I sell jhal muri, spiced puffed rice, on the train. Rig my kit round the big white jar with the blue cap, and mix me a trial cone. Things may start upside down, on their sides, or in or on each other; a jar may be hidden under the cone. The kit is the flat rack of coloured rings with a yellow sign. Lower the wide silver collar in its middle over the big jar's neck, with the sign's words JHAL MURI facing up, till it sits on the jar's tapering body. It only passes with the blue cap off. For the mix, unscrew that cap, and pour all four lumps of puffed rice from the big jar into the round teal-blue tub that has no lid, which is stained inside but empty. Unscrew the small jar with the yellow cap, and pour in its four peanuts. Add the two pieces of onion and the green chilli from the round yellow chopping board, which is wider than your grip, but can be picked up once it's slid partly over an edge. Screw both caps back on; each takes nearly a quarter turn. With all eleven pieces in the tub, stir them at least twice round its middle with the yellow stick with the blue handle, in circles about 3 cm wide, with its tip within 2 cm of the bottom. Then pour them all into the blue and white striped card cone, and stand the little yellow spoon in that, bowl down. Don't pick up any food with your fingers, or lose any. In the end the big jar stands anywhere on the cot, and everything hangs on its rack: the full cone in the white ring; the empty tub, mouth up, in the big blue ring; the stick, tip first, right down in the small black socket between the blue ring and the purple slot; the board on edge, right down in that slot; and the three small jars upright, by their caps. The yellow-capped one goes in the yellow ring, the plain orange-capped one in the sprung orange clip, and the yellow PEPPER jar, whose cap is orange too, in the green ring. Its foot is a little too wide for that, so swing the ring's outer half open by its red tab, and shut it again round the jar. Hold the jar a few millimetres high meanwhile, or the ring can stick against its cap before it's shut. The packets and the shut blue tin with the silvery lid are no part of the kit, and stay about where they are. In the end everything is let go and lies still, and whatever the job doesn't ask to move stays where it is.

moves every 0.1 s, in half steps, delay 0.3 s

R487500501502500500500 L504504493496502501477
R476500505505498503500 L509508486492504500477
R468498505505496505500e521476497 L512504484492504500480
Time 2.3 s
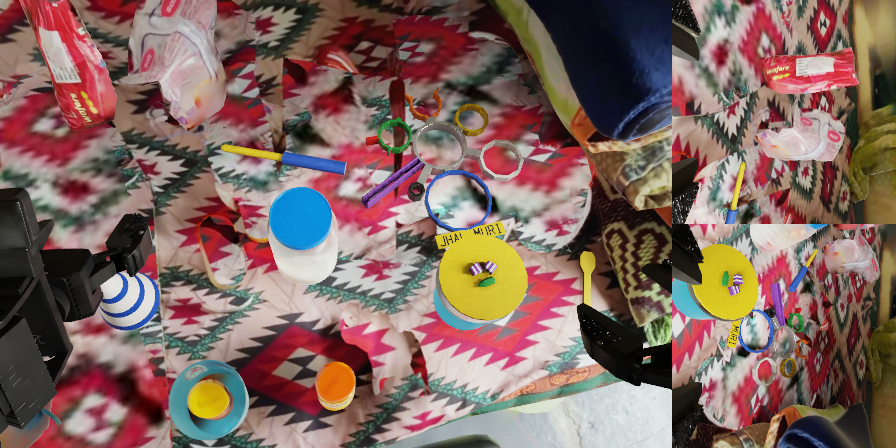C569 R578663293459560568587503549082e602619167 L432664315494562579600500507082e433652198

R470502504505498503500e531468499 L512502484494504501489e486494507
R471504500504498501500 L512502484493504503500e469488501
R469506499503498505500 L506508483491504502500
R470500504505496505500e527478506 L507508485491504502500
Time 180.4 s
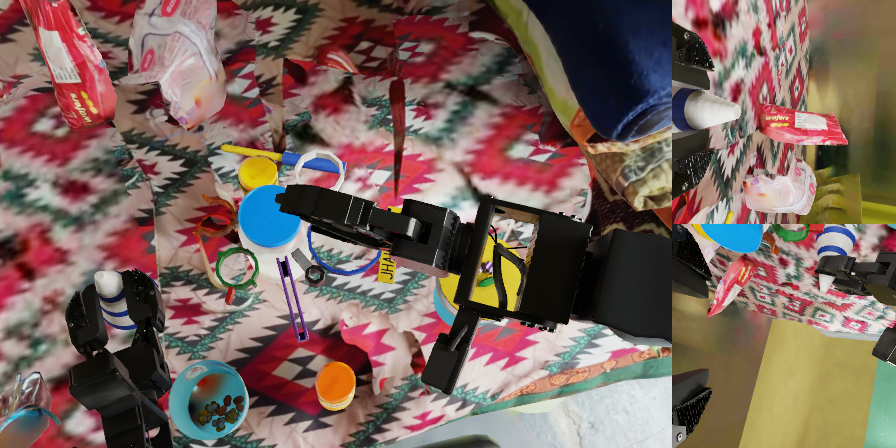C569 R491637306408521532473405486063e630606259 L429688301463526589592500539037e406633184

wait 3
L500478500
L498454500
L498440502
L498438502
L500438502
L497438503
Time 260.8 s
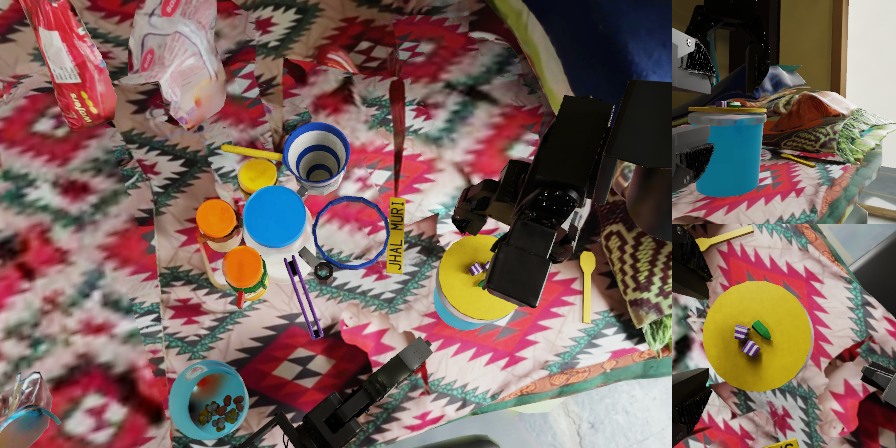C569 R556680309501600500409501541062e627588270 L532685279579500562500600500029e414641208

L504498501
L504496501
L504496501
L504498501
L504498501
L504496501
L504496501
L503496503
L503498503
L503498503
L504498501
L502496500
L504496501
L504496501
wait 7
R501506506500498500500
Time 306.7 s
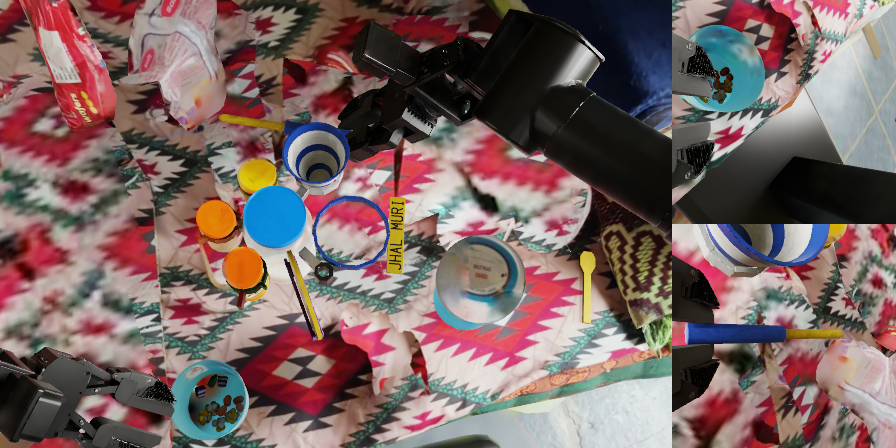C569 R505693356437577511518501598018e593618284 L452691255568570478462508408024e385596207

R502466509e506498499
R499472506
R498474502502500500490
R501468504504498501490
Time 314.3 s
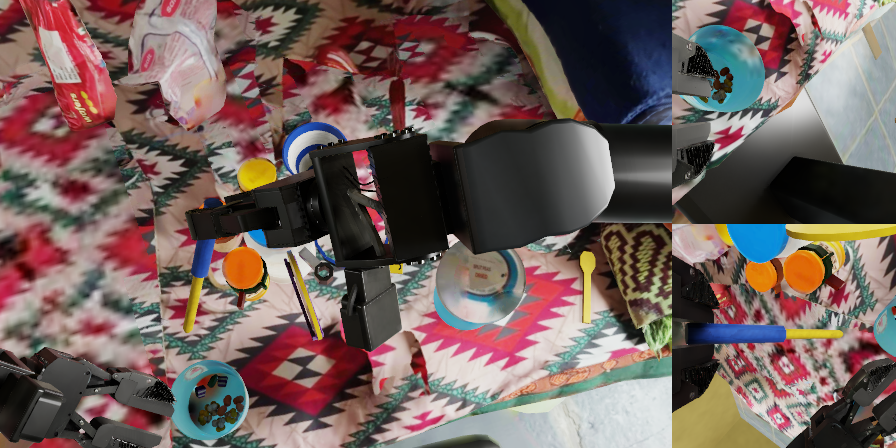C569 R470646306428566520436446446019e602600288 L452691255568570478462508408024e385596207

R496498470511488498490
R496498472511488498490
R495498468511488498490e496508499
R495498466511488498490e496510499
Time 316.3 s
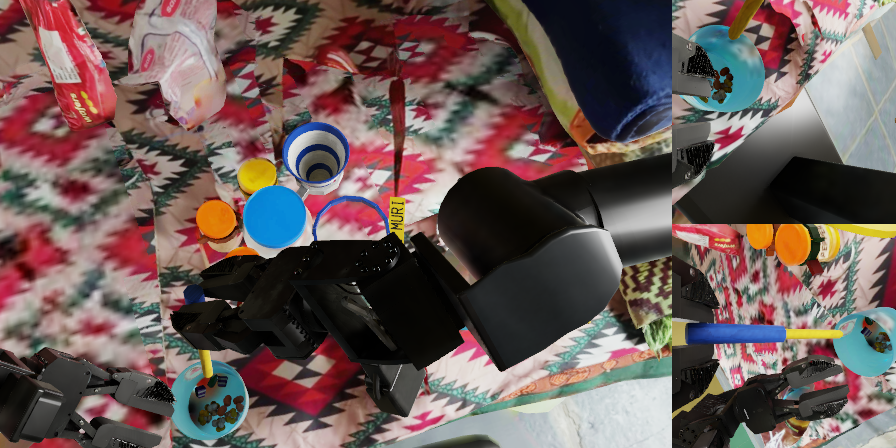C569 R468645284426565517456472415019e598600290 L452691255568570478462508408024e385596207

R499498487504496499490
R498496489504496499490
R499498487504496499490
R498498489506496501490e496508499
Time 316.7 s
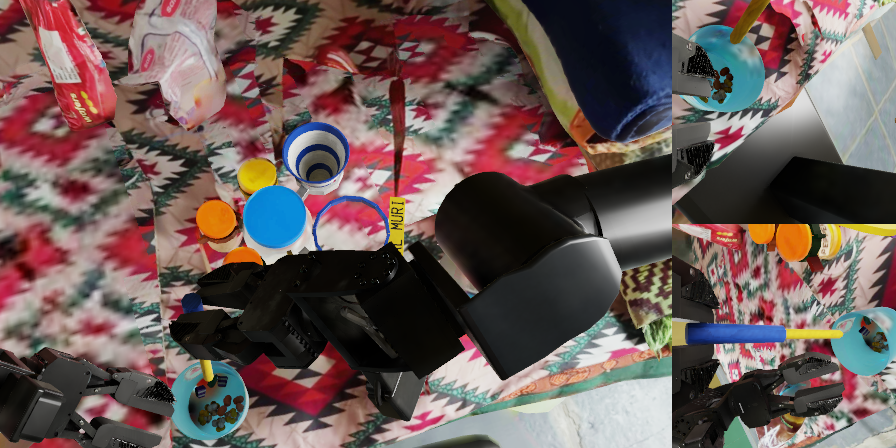C569 R467645282425564517458474413019e598600290 L452691255568570478462508408024e385596207

R499498487504494501490
R499500485502494498490
R498496491
R497496495
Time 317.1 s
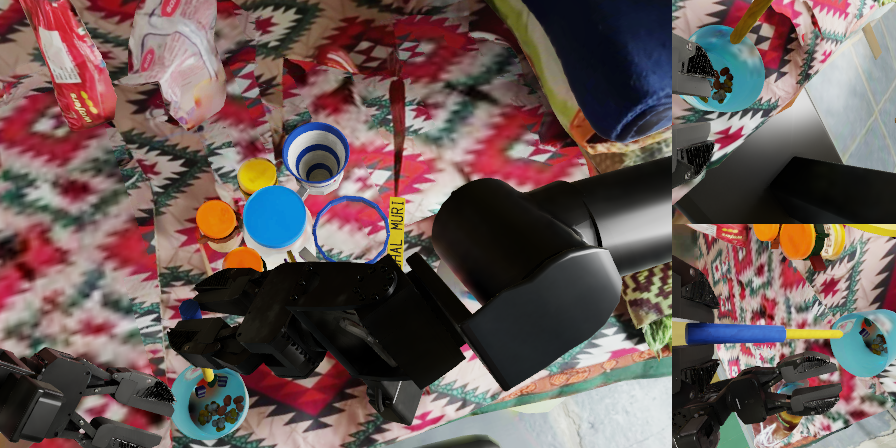C569 R467645280425564517461477411019e597601290 L452691255568570478462508408024e385596207

hold
hold
hold
hold
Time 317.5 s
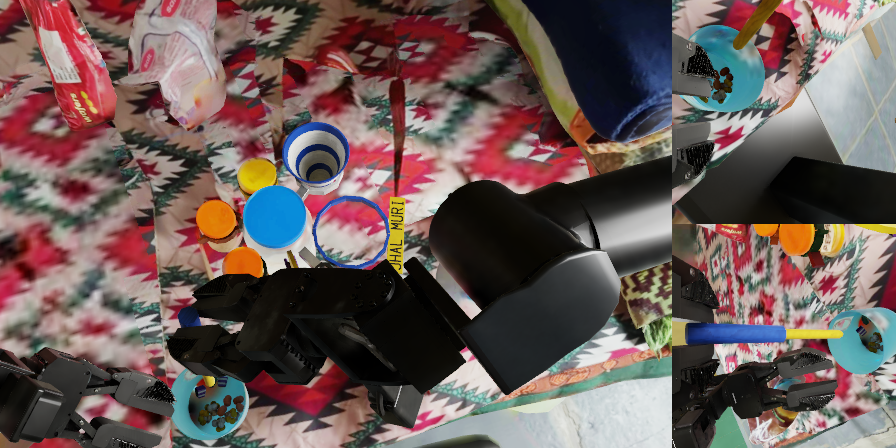C569 R467645278425564516462478410019e596601290 L452691255568570478462508408024e385596208

L515514495
L527524490
L530528484
L525522487
L514512493
L512510494
L511514496
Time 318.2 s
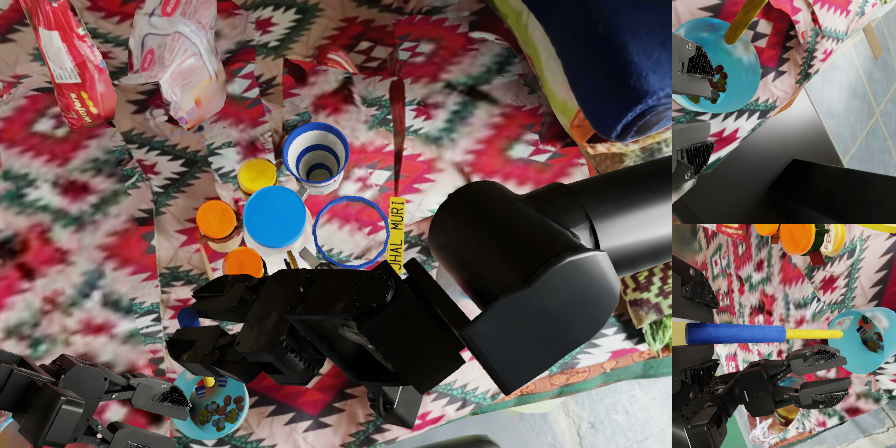C569 R467645278425564516462478410019e596601290 L456695254568570479463508408024e386598209

L514514493
L512512494
L512512494
L512512494
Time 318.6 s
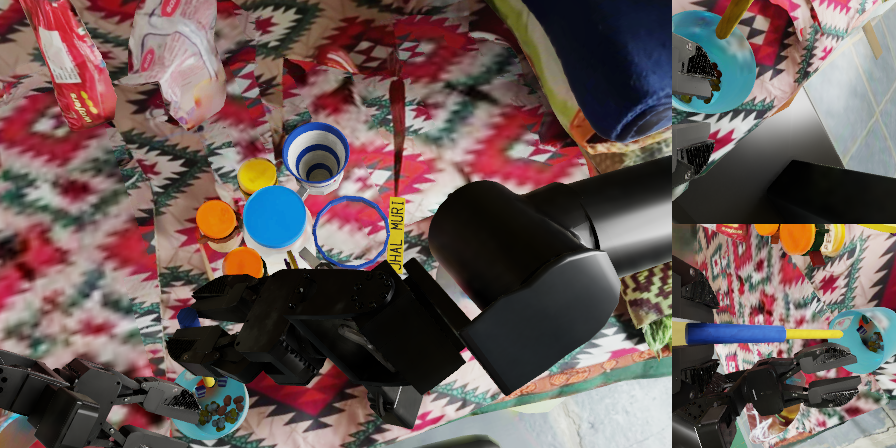C569 R467645278425564516462478410019e596601290 L459697253568570479462508408024e386599210

L510510494
L505506497
L502504498
hold
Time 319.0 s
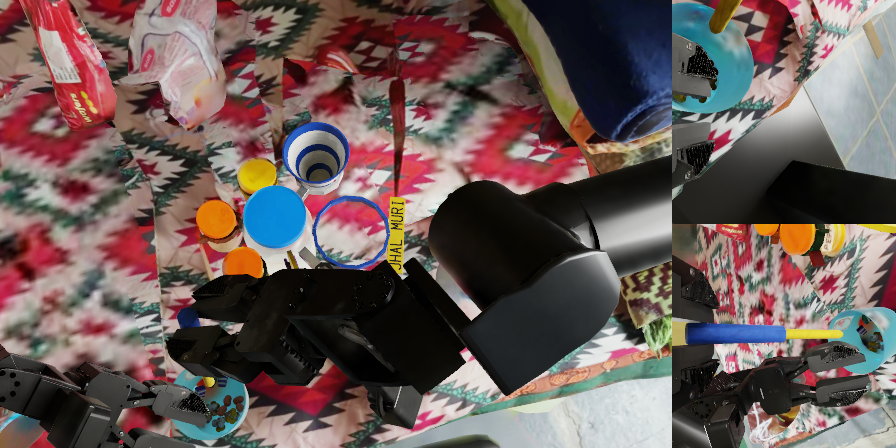C569 R467645278425564516462478410019e596601290 L460699253568570479462508408024e387600211

hold
hold
L502500498500500500476
L502500498500498500476
L500500498500498500483
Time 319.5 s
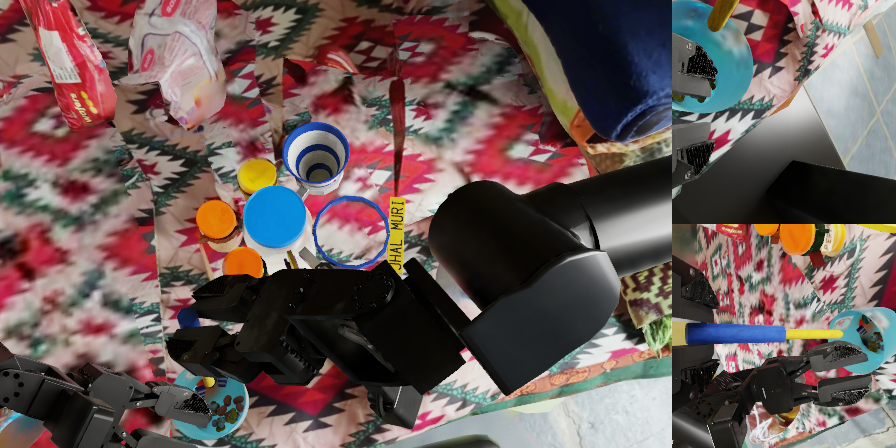C569 R467645278425564516462478410019e596601290 L461699253568570479462508408024e387600211

L498500500500500502494
L496500499500500502494
L496500499500500500494
hold
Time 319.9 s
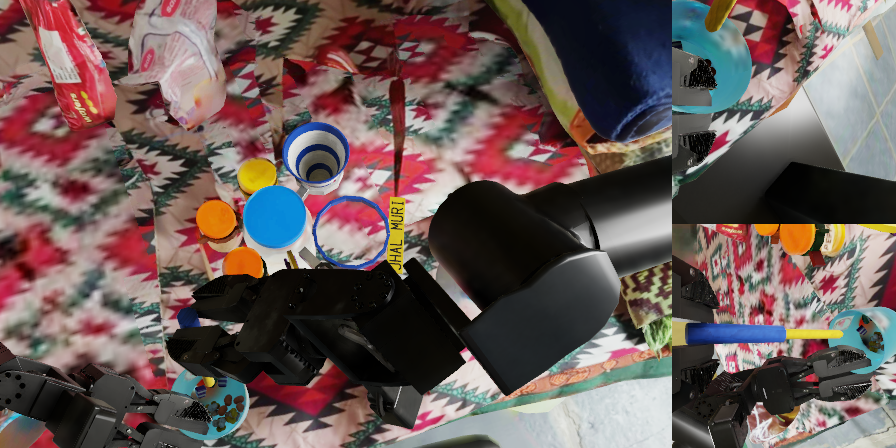C569 R467645278425564516462478410019e596601290 L461699252568570479463508408006e387600211

hold
hold
hold
R500512498
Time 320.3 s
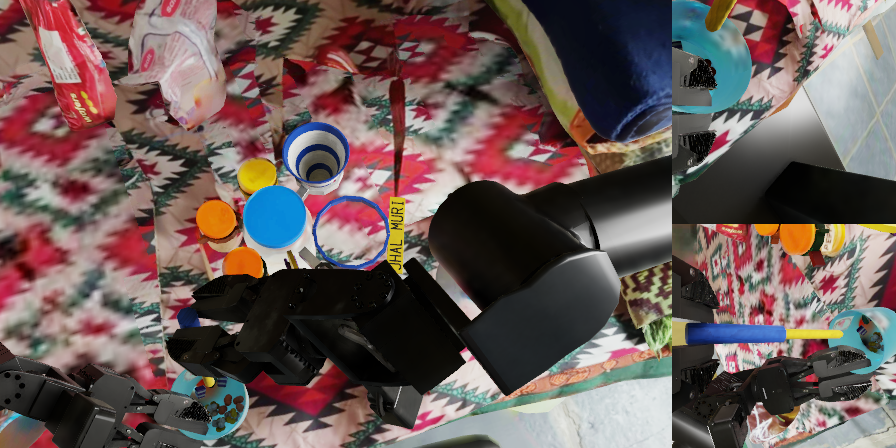C569 R467645278425564516462478410019e596601290 L461699253568570479463508408006e387600211

R499524496502500502490
R500532492
R500534490
R501524496
R499524496
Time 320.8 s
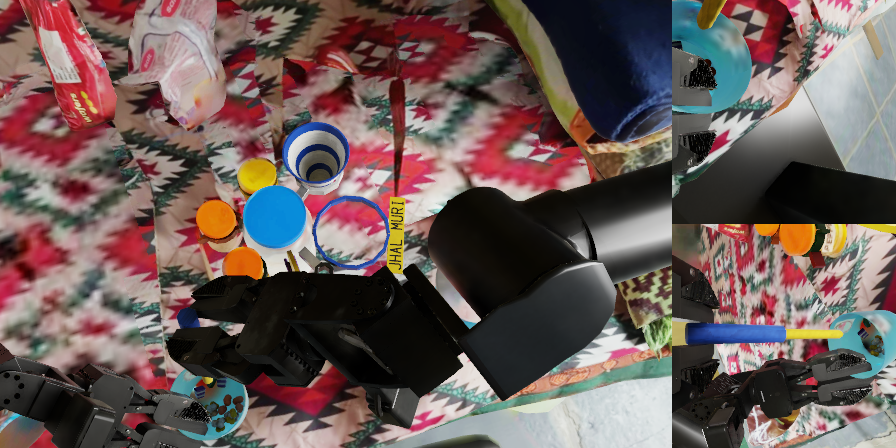C569 R466648278424563517463479410019e596603290 L461699252568570479463508408006e387600211

R497524497500502502490
R499526496
R499524496
R498522500
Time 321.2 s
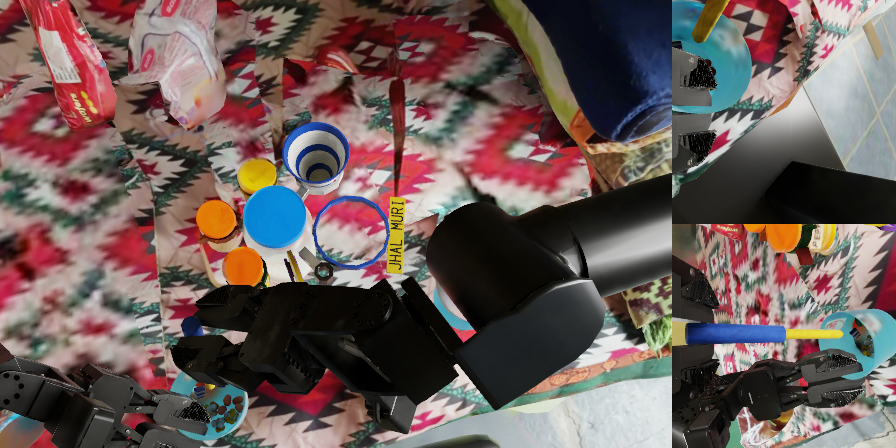C569 R466652277424562517462479410019e596605289 L461699252568570479463508408006e387600211

R498520500
R498516498
R498514498
R498514500
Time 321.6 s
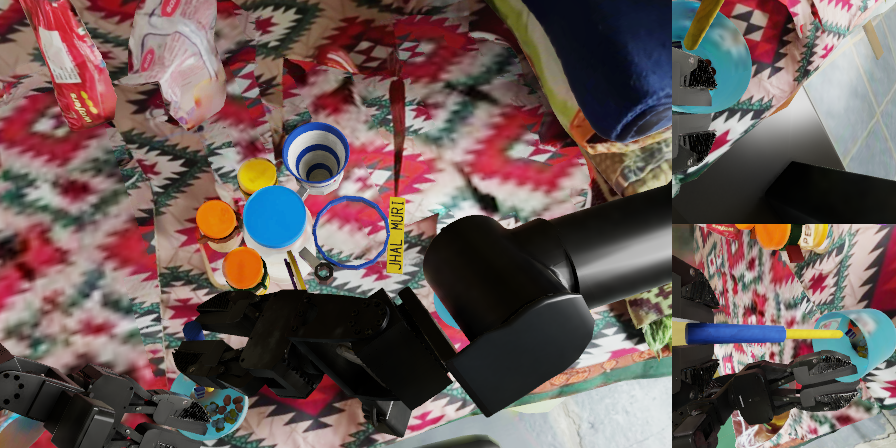C569 R466656277424562517462479410019e596608288 L461699252568570479463508408006e387600211

R498516500
R498514500
R498514498
R498514500e502516492
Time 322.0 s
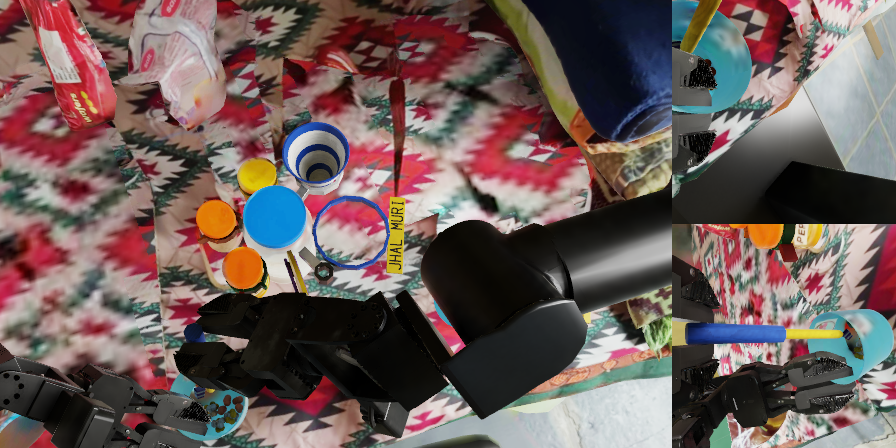C569 R465658277424562517462479410019e596609287 L461699252568570479463508408006e387600211

R498514498e502516492
R500512500
R498512500
R498514500
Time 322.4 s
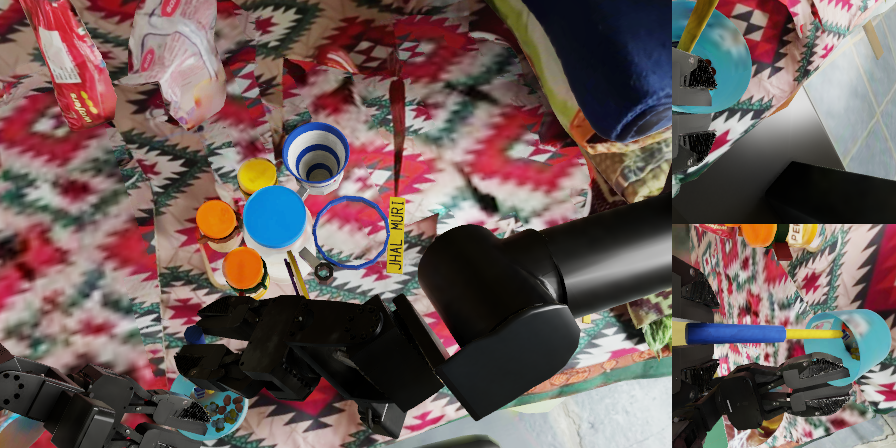C569 R465660277424563517462479410019e595611287 L461699252568570479463508408006e387600211

R498514498
R500514500
R500510500
R500506498
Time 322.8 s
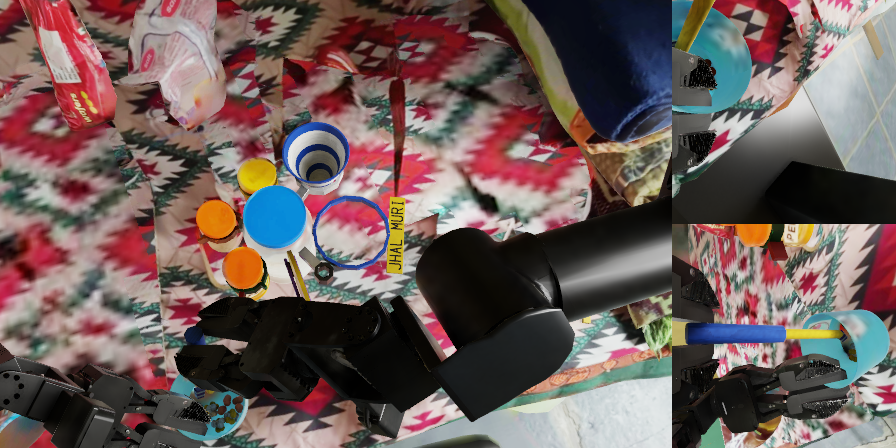C569 R465662277424563517462479410019e595612286 L461699252568570479463508408006e387600211

hold
hold
hold
hold
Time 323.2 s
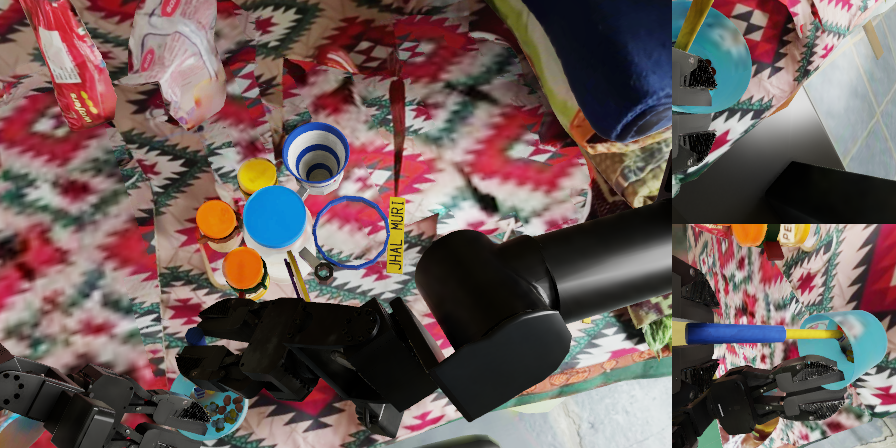C569 R465663277424563517462478410019e594613286 L461699252568570479463508408006e387600211

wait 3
R491506496
R479512491
R484510490
R495508485
R501508478
R499508475
R507508477
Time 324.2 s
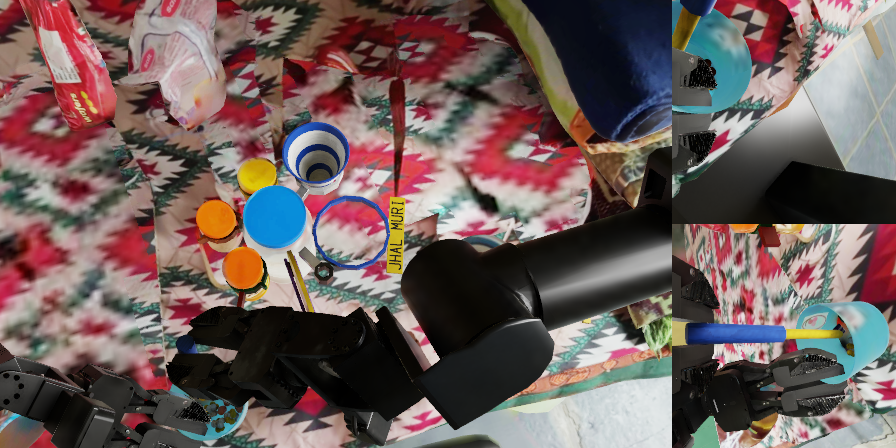C569 R462665275424563518462479410019e592615286 L461699252568570479463508408006e387600211

R515508479
R515508481
R521508488
R530508493
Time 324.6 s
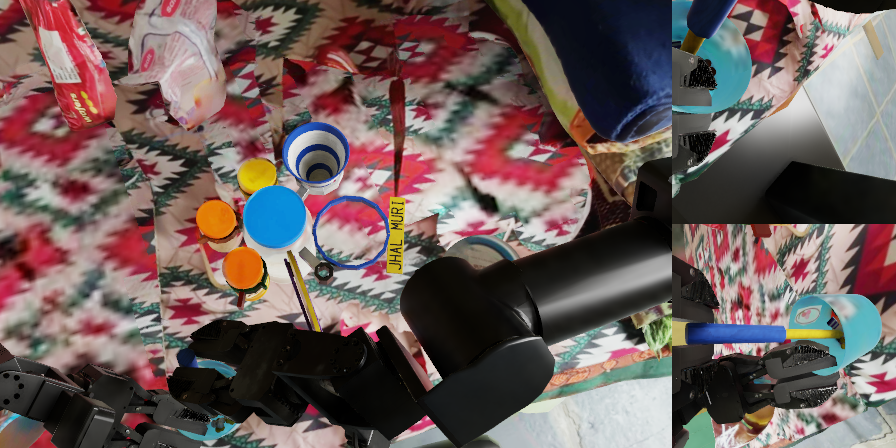C569 R462666272424562518462479410019e592616285 L461699252568570479463508408006e387600211

R524508493
R520508502
R522508511
R520506513
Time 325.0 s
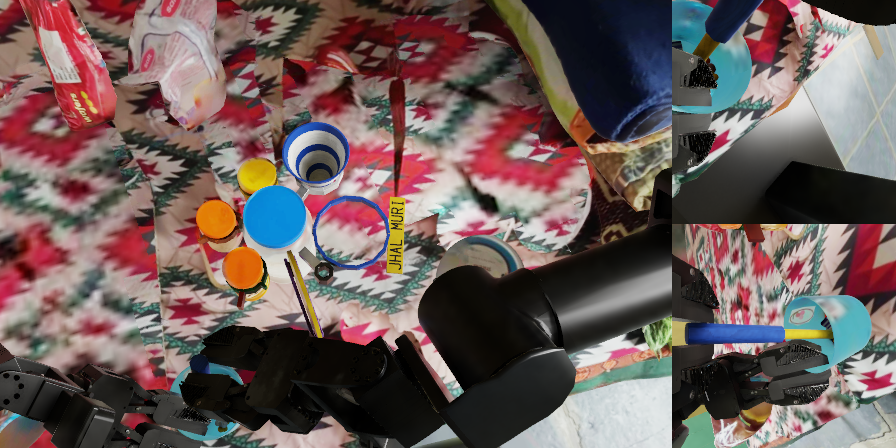C569 R466666270423562518462479410019e597616284 L461699252568570479463508408006e387600211

R512506521
R503500525
R503500523
R493498523e498502500
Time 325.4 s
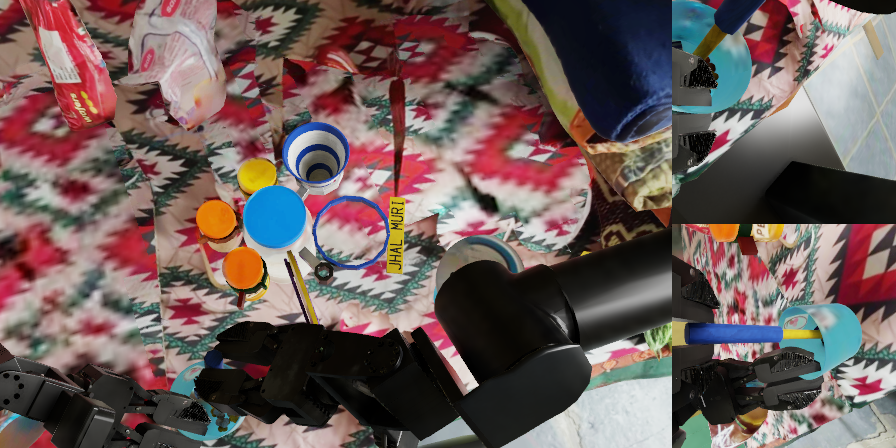C569 R469667272424562517462478410019e599615283 L461699252568570479463508408006e387600211

R485498521e489506502
R486498515
R482500506
R475500501
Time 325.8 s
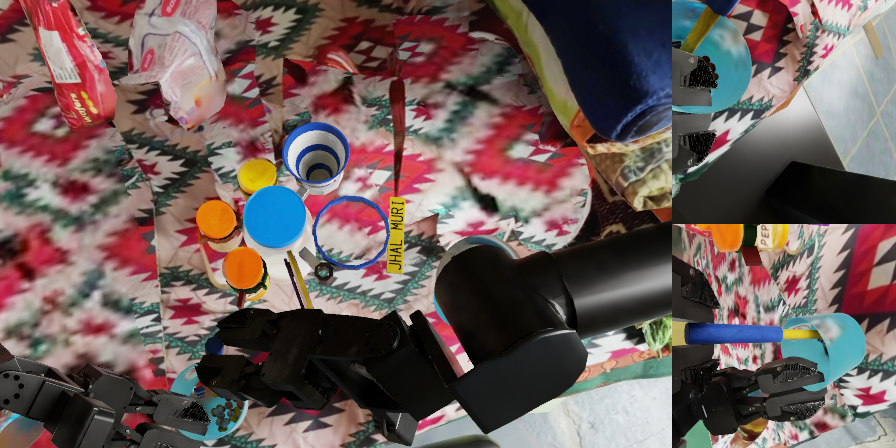C569 R468667277424563517462478410019e599614283 L461699252568570479463508408006e387600211

R481500502
R485498495
R483498486
R487498485
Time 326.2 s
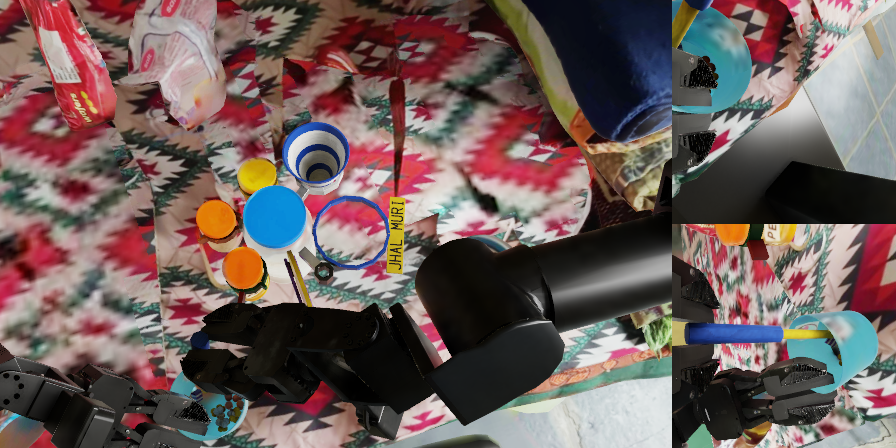C569 R464667277424563517462478410019e595616284 L461699252568570479463508408006e387600211

R496502483
R501502478
R499500477
R509498479
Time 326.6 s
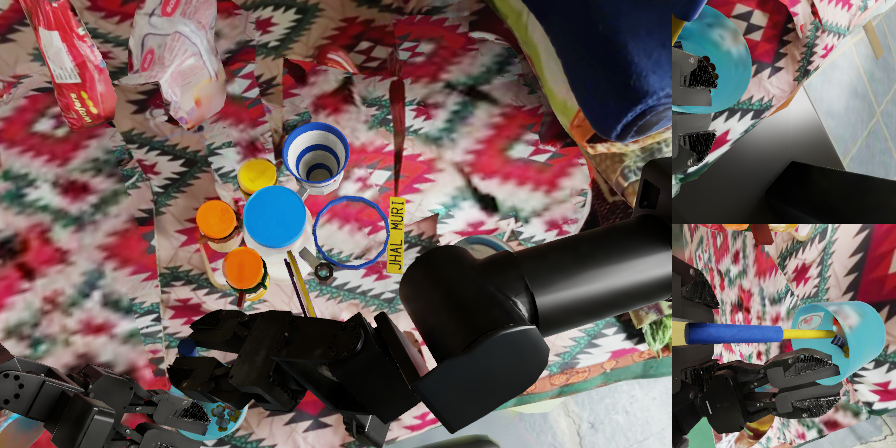C569 R462667275424563518462479410019e592617285 L461699252568570479463508408006e387600211

R517498481
R516502485
R518502492
R525500497
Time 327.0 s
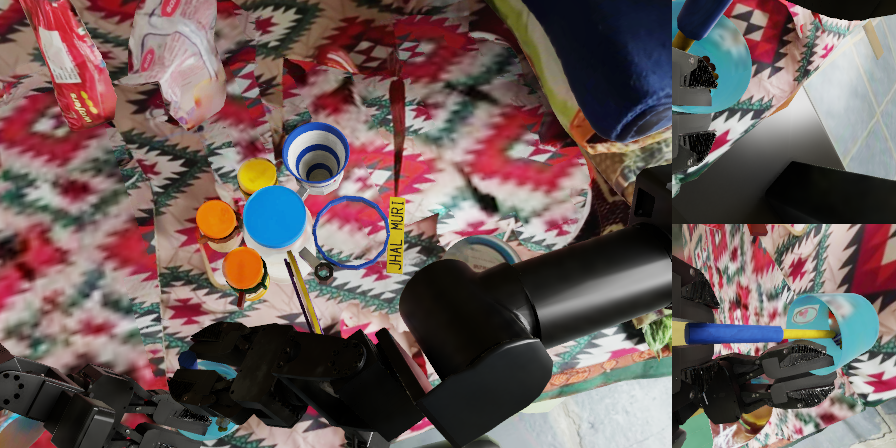C569 R463667270424562517462479410019e593618284 L461699252568570479463508408006e387600211

R521500499
R517498508
R519500515
R515500516
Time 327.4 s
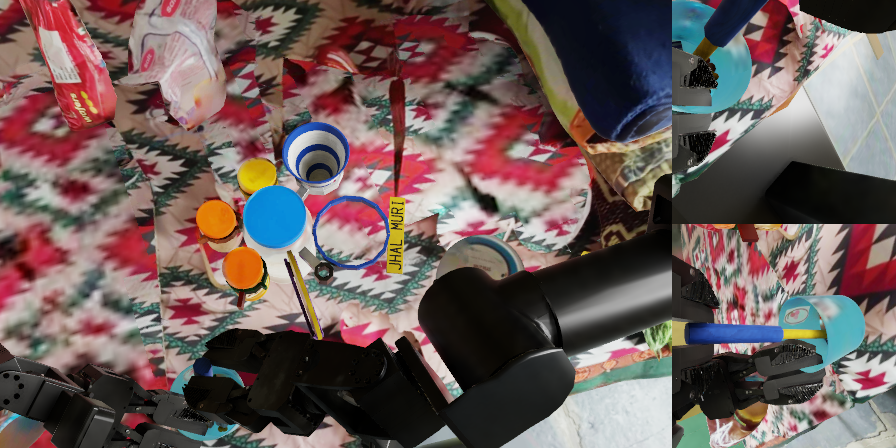C569 R467667270424563517462479410019e597617283 L461699252568570479463508408006e387600211

R505496522
R500496527
R502498527e507498497
R493500521e498502500
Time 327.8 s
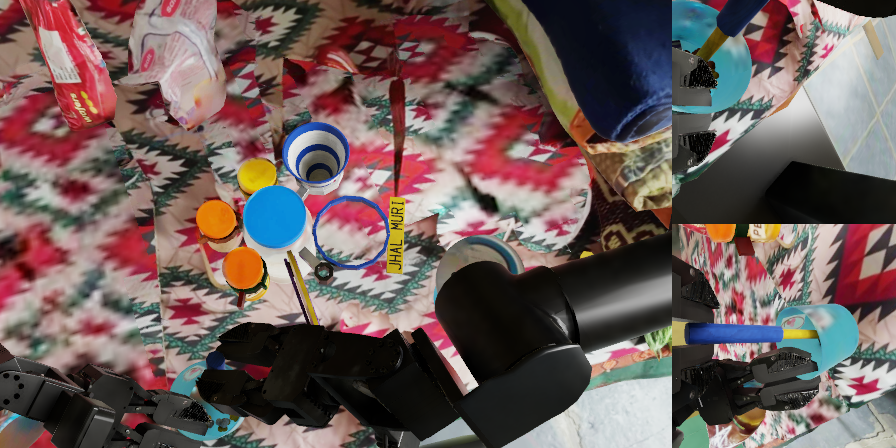C569 R469667272424563516463478410019e600616282 L461699252568570479463508408006e387600211

R483500519
R486498515
R483496511
R477498503
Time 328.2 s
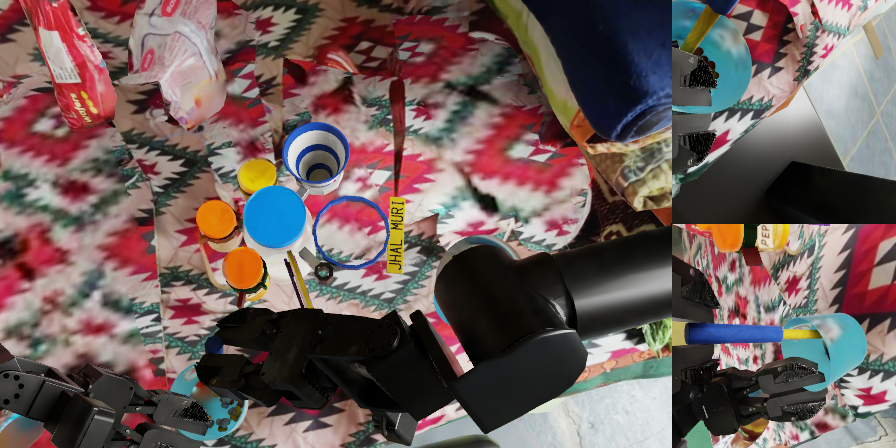C569 R468667276424563517462478410019e599616282 L461699252568570479463508408006e387600211

R481498502
R485500495
R482500488
R487498487
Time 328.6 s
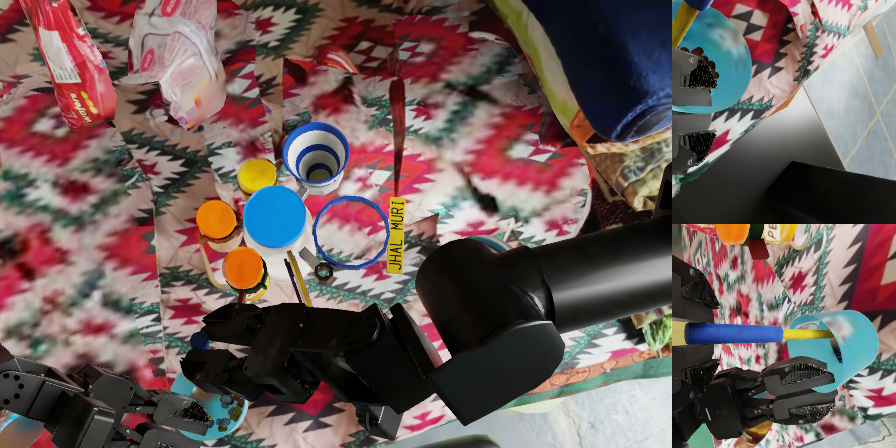C569 R464667277424562517462478410019e595617284 L461699252568570479463508408006e387600211

R496500481
R501502476
R499500475
R508500481
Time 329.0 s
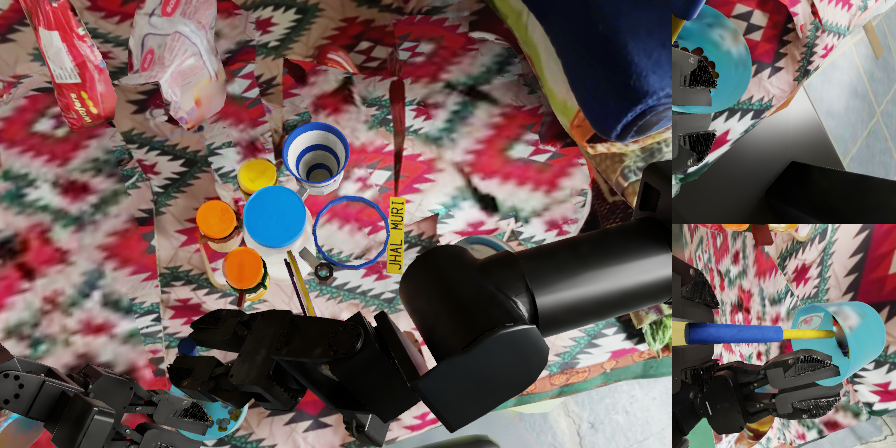C569 R462667275424563518462479410019e592618284 L461699252568570479463508408006e387600211

R517498481
R516500485
R518500492
R525500497
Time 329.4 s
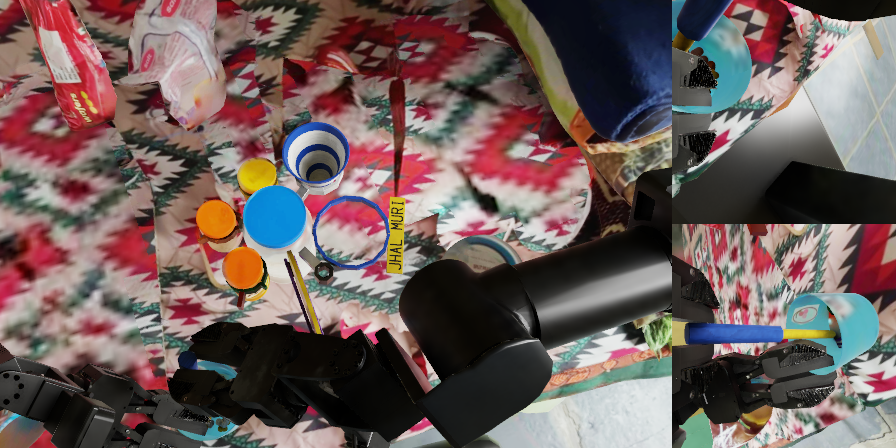C569 R463667271424563517462479410019e593619283 L461699252568570479463508408006e387600211

R521502499
R517500508e523500489
R515498514
R515498516
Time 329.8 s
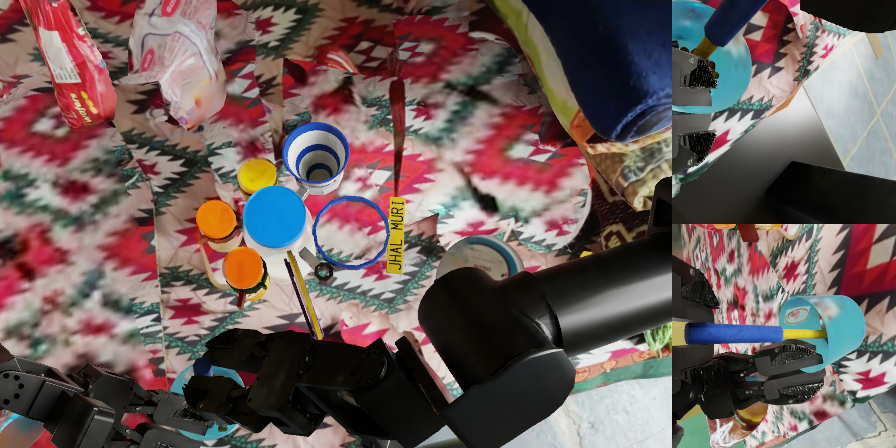C569 R467667270424563517462479410019e597619282 L461699252568570479463508408006e387600211

R507498516
R502500519
R501498523
R502498519
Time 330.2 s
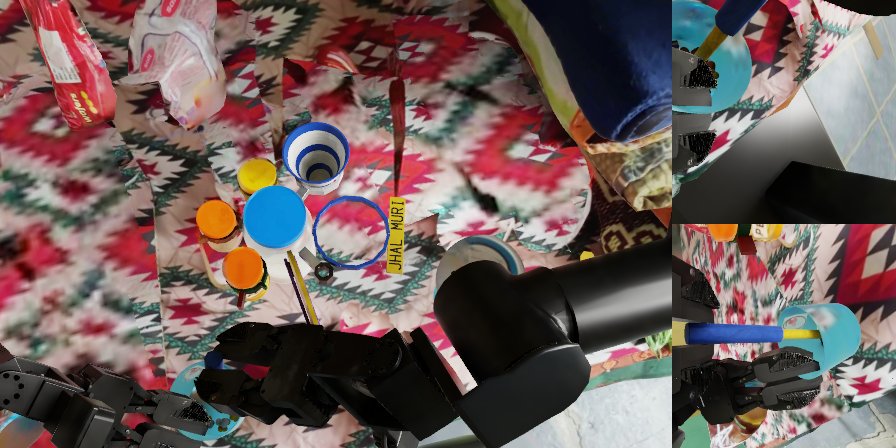C569 R469667272424563517462478410019e600618281 L461699252568570479463508408006e387600211

R498498516
R495500513
R491500512
R492498510
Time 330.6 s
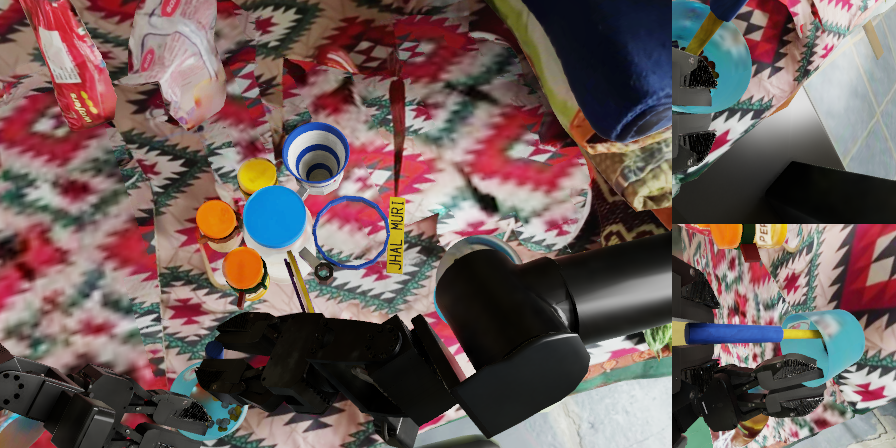C569 R469667275424563517462478410019e600617281 L461699252568570479463508408006e387600211

R493498511
R494498507
R496498499
R497498495
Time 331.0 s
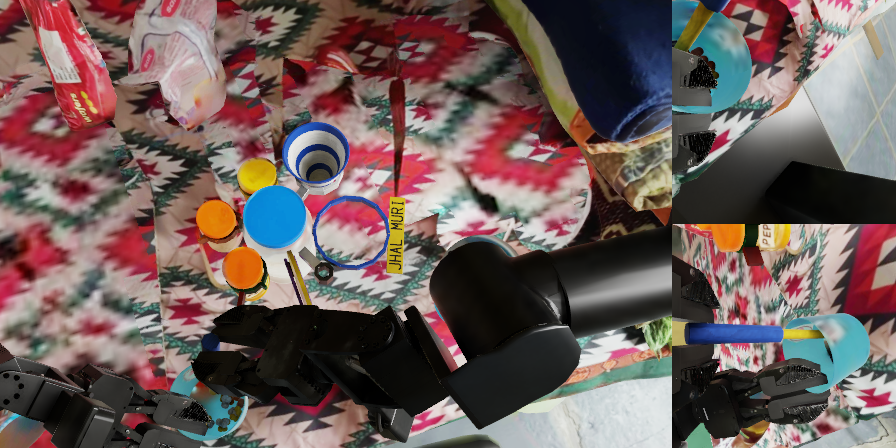C569 R467667277424563517462478410019e599617282 L461699252568570479463508408006e387600211

R495498493
R496498489
R497500487
R497500487
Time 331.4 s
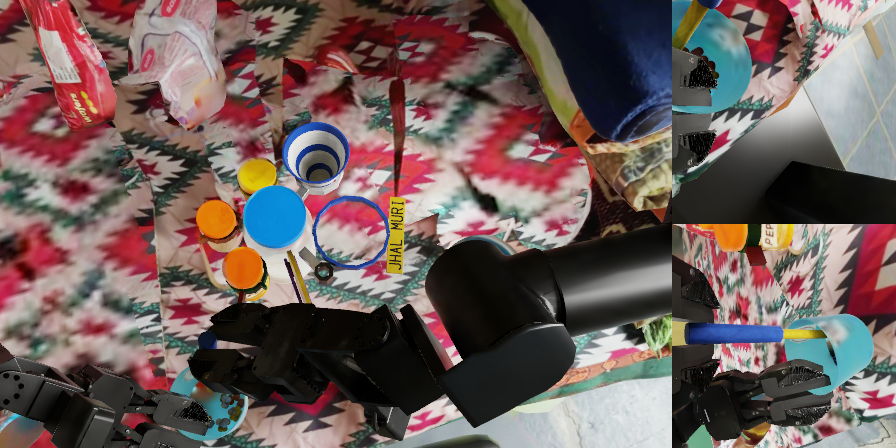C569 R467667277424562518462479410019e598617282 L461699252568570479463508408006e387600211

R496498489
R496498489
R498500491
R499500494
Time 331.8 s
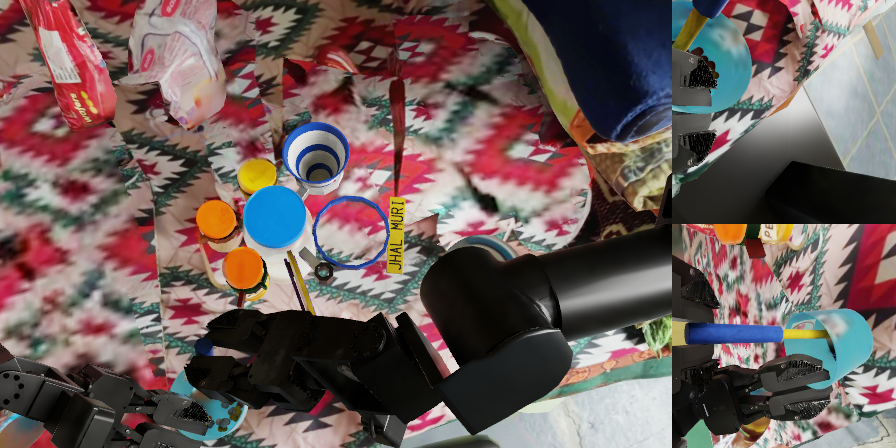C569 R466667275424563517462479410019e597618282 L461699252568570479463508408006e387600211

hold
hold
hold
R487498501497496497490
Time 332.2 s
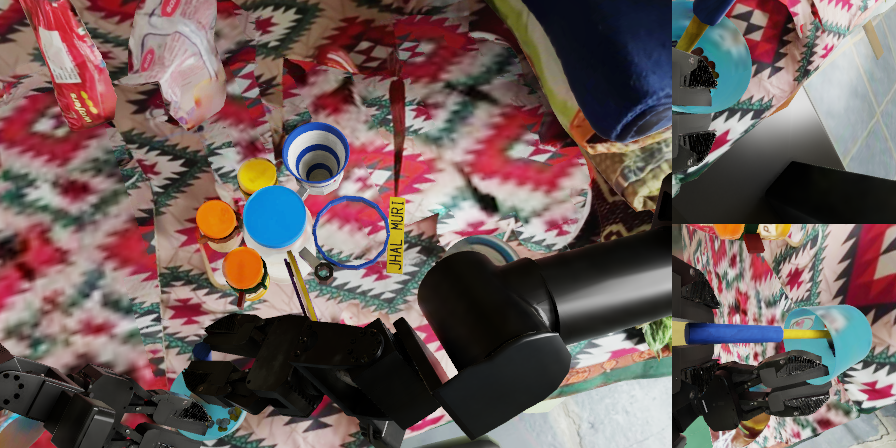C569 R466667274424563517462479410019e595618283 L461699252568570479463508408006e387600211

R476498505495496493490
R472494516498496489490
R482494514500498492490
R491494502
R500500484
R501500480
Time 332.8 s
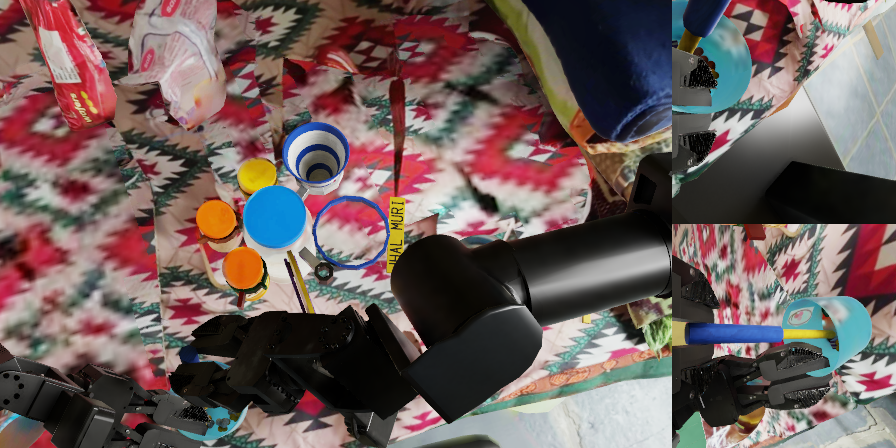C569 R461667274427567513464477410019e590617285 L461699252568570479463508408006e387600211

R508500481
R516500483
R516502485
R518502492
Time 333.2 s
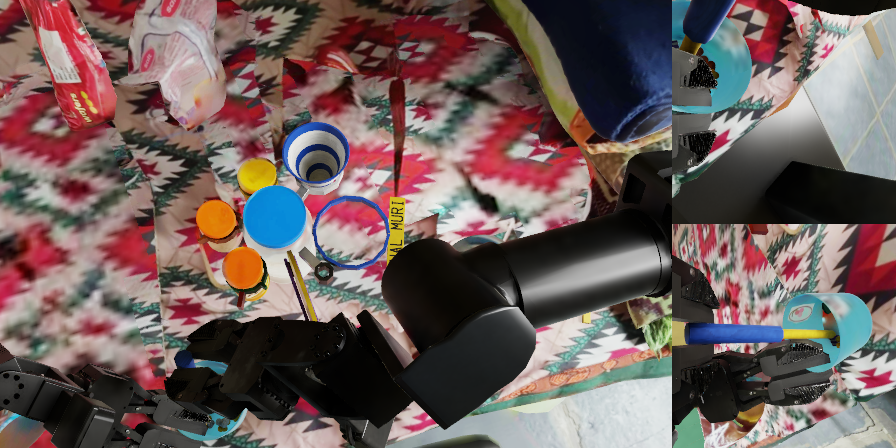C569 R461667271428568513463478410019e589618286 L461699252568570479463508408006e387600211

R525500497
R521502497
R517500506
R519500517
